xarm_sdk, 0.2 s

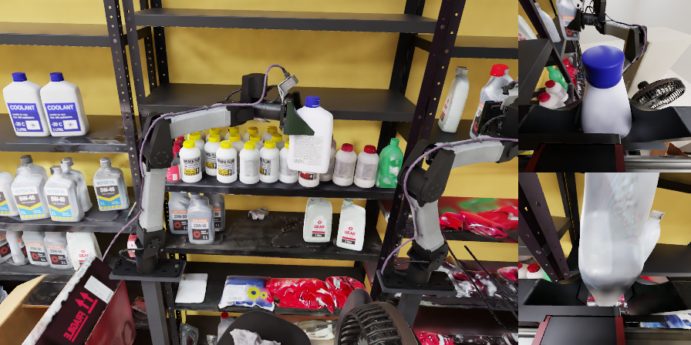R 267 -621 635, 99 -5 13, -7 -99 12, 58. L 183 -74 617, -25 -97 -1, -97 25 0, 57. Camera -806 45 986, 88 3 -47, 4 -100 2
right.set_servo_cartesian([266.9, -621.2, 635.3, 43.3, -79.5, 133.0])
right.set_gripper_position(566)
left.set_servo_cartesian([183.2, -73.7, 617.5, 148.3, -89.6, -72.9])
left.set_gripper_position(560)

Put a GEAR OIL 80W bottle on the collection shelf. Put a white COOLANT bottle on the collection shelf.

right.set_servo_cartesian([272.8, -657.6, 617.1, 10.2, -84.2, 162.3])
right.set_gripper_position(172)
left.set_servo_cartesian([181.1, -69.9, 621.4, -52.6, -89.7, -232.6])
left.set_gripper_position(172)
